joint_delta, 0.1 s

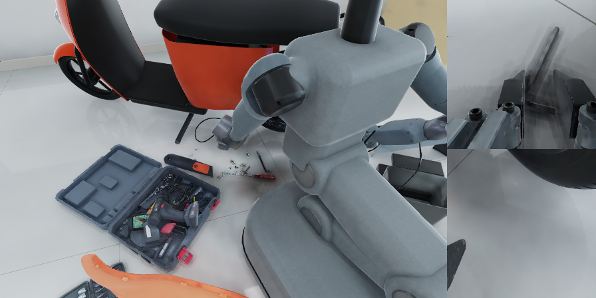R joints -105 55 30 92 24 6 -12, 290 -335 98, 76 22 -60, 28 -96 0, 101. L joints 29 -90 27 -18 -23 -15 22, 572 -82 9, 51 -65 -56, -79 -61 0, 23. Camera -390 541 1033, 62 -32 -71, -46 -89 0

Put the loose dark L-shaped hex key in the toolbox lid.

L498498499507499498502499
